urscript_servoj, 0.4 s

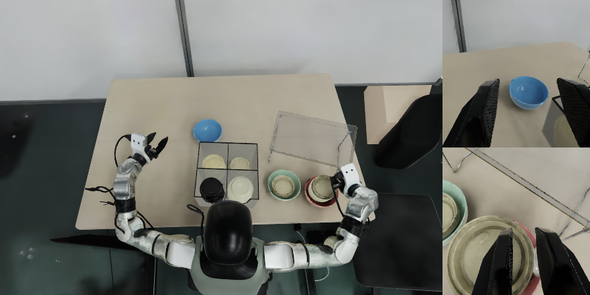R joints -17 -76 -20 26 26 34 68, 304 -381 154, 73 27 -63, 40 -91 6, 19. L joints -37 74 12 10 -70 45 -26, 383 258 269, 89 -43 -12, -41 -90 15, 50. Camera -122 11 1078, 50 3 -86, 5 -100 -1
servoj([-0.2962, -1.3273, -0.3513, 0.4567, 0.4580, 0.6016, 1.1785]) # right
rq_move(195) # right
servoj([-0.6533, 1.2979, 0.2108, 0.1796, -1.2214, 0.7787, -0.4590]) # left
rq_move(100) # left

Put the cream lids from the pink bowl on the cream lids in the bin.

servoj([-0.4586, -1.3367, -0.2155, 0.7112, 0.3907, 0.4920, 1.2835]) # right
rq_move(200) # right
